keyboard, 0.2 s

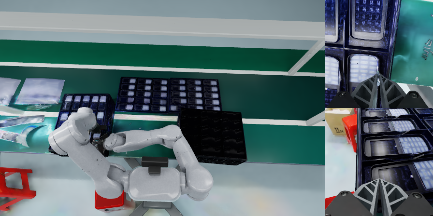R -419 1172 325, -71 69 12, 16 0 99, 0. L -405 1153 403, 0 100 0, 99 0 10, 3. Camera 1338, 1 89 46, 100 -1 0

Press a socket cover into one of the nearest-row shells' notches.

R> a1 L> f3 x3
